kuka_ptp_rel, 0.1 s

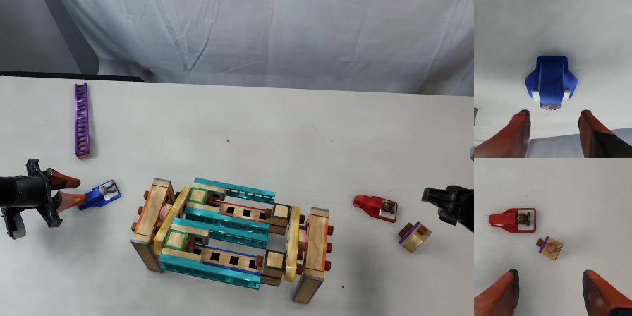R joints -11 67 -51 -1 55 8, 262 -354 221, 43 -12 -90, -32 -95 -2, 44. L joints 42 118 -58 -61 55 -45, 358 353 52, 41 -59 -70, 82 57 1, 35. Camera -7 -9 758, 55 3 -83, 5 -100 0

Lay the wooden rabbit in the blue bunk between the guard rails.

R: GRIP(45.5)
L: PTP_REL {A1 -0.03, A2 -0.05, A3 0.03, A4 -0.02, A5 -0.02, A6 -0.01}
L: GRIP(35.1)
